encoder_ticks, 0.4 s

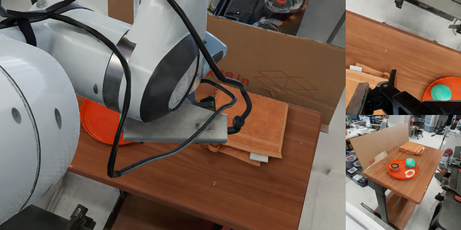R joints 7 -11 -9 -140 -2 128 -25, 456 -14 225, -1 1 -100, -41 91 1, 89. Camera 98 -184 874, 52 24 -82, 42 -91 0
2127,1921,1950,459,2029,3508,1765,89

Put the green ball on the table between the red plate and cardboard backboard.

2158,2036,1972,525,2056,3557,1705,89
